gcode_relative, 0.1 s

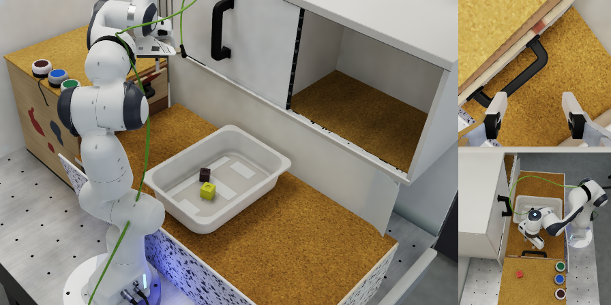R 385 347 272, 8 10 -99, 76 -66 0, 66. Camera -620 -923 1254, 58 50 -64, 69 -72 5

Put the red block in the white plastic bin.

G91 G1 X3.4 Y14.5 Z-0.1 A0.2 B-0.1 C-2.3 S65.9
